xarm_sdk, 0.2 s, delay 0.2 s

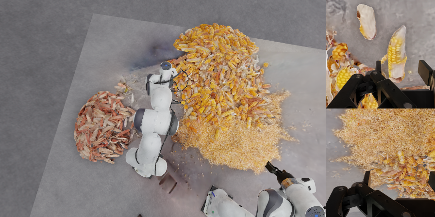R 348 -352 383, 45 0 -89, -1 100 0, 88. L 576 497 65, 0 0 -100, -9 100 0, 60. Camera 136 268 1374, 19 11 -98, 50 -87 0
right.set_servo_cartesian([347.9, -352.3, 383.1, 180.0, 26.6, -179.6])
right.set_gripper_position(846)
left.set_servo_cartesian([575.6, 496.6, 65.1, -179.8, 0.3, -175.1])
left.set_gripper_position(579)

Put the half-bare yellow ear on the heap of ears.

left.set_servo_cartesian([578.1, 498.3, 18.4, -179.9, 0.1, -175.0])
left.set_gripper_position(423)
